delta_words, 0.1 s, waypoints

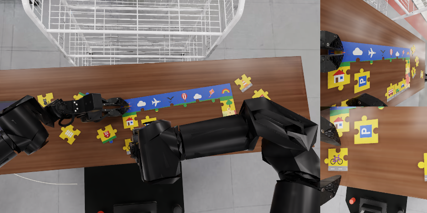R 1 862 -30, -13 99 0, 17 2 -99, 62. L -42 870 108, 77 63 13, 17 1 -99, 6. Camera 929, 9 99 12, 100 -9 0

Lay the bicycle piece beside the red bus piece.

R right 1 down 1 away 2 tipright 1 open 1 L left 4 down 7 near 3 tipleft 1 close 1
